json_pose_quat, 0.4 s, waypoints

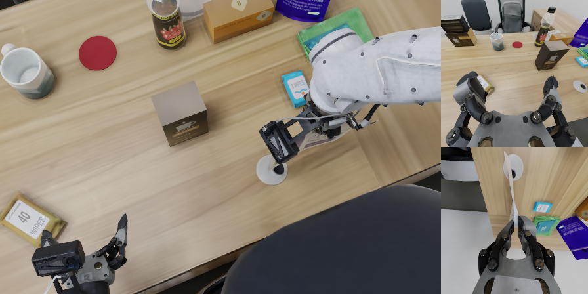R 366 -225 196, 0 0 -100, 99 10 0, 8. L 356 228 217, 95 -18 -25, -17 -98 3, 120. Camera 180 49 1039, 25 -10 -96, -39 -92 0
{"right": {"position": [0.366, -0.225, 0.196], "rotation": [0.001, -0.671, -0.742, 0.001], "gripper": 0.008}, "left": {"position": [0.356, 0.228, 0.217], "rotation": [0.066, 0.789, -0.059, 0.608], "gripper": 0.120}}

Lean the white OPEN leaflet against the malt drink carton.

{"right": {"position": [0.359, -0.071, 0.187], "rotation": [-0.002, -0.696, -0.718, 0.001], "gripper": 0.000}}
